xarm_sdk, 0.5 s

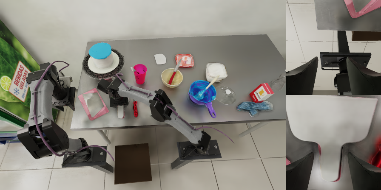R 288 127 17, 30 0 -95, 5 -100 2, 60. L 201 371 180, 13 0 -99, 2 -100 0, 50. Camera -169 12 890, 51 -3 -86, -6 -100 0
right.set_servo_cartesian([287.5, 127.4, 17.3, 178.9, -17.6, 3.4])
right.set_gripper_position(587)
left.set_servo_cartesian([201.1, 371.4, 179.7, 179.9, -7.4, 0.9])
left.set_gripper_position(492)

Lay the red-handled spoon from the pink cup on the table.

right.set_servo_cartesian([304.1, 119.4, 131.2, 191.6, -24.2, 3.6])
right.set_gripper_position(583)
left.set_servo_cartesian([201.4, 371.3, 179.5, 179.8, -7.3, 0.9])
left.set_gripper_position(488)
